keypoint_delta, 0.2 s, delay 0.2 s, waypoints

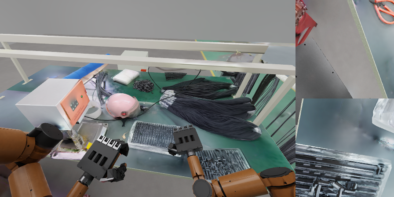R 193 729 446, 6 99 13, -53 14 -84, 23, tips -95 -80 143, -91 -106 142, -61 -115 142, -38 -91 42, -19 -109 35. L -118 628 301, 37 92 17, -17 -11 98, 41, tips -94 77 146, -98 118 149, -73 135 148, -37 90 43, -19 109 34. Base. Head 0 39. Camera 787, 0 63 78, 100 0 0

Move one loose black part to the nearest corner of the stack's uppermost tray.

R500500500509498514491502486t500502502i494491505m491485506r500500500l500500499 L500499500498502497498501506t500500500i500500500m499501500r499500499l500500500 B500500500
